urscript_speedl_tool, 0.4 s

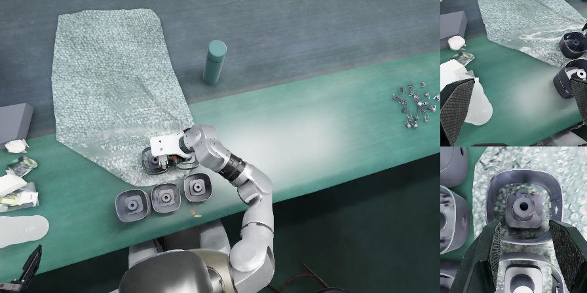R -50 770 147, -58 80 -13, -19 2 98, 39. L -305 589 -69, 11 58 81, 99 -6 -9, 82. Camera 847, 14 96 23, 99 -14 0

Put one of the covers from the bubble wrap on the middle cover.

speedl(in_tool([0.011, 0.003, 0.049, 0.00, 0.01, 0.00]), a=5) # right
rq_move(138) # right
speedl(in_tool([0.000, 0.000, 0.000, 0.00, 0.00, 0.00]), a=5) # left
rq_move(0) # left
